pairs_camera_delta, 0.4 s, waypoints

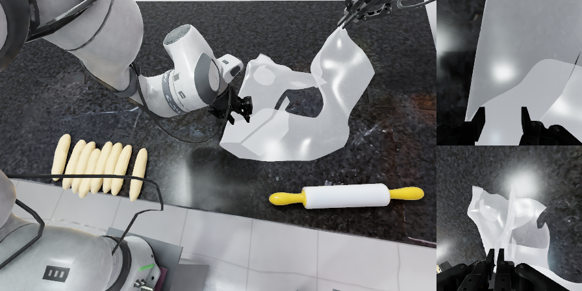R 330 -322 649, -41 43 81, 82 56 12, 9. L 69 -83 799, 46 44 78, 88 -8 -47, 50. Camera 717, -13 -43 -89

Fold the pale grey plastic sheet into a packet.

R: position x=-64 y=-7 z=+35 rotation rx=+3.3 ry=-0.1 rz=+6.9 grip=-9 | L: position x=+0 y=+0 z=+0 grip=+1
